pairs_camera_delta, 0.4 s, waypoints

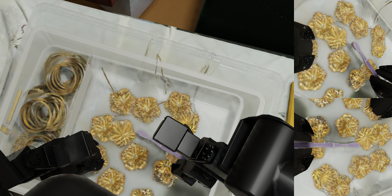R 79 132 929, -25 7 97, 52 -83 20, 13. L -116 126 945, 47 0 88, 35 92 -19, 0. Camera 977, 0 -22 -98

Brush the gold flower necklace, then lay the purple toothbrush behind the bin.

R: position x=+23 y=-49 z=+13 rotation rx=+0.2 ry=-0.6 rz=-8.7 grip=-13 | L: position x=-2 y=+5 z=+3 rotation rx=-0.6 ry=-0.3 rz=-0.2
